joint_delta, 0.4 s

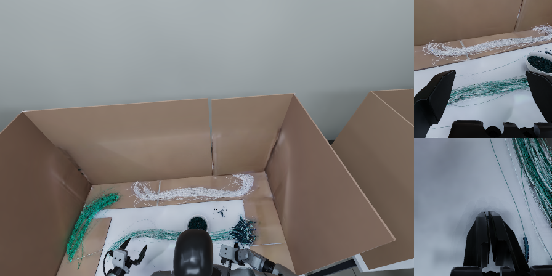R joints -6 -69 40 -36 20 21 23, 134 -98 11, 18 62 -77, 96 -26 1, 2. L joints 11 19 78 -40 -23 49 -82, 156 288 179, 91 -33 -26, -33 -94 4, 82. Camera -67 -36 1089, 68 0 -73, -2 -100 -2

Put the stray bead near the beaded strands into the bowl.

R515450456430555545491498
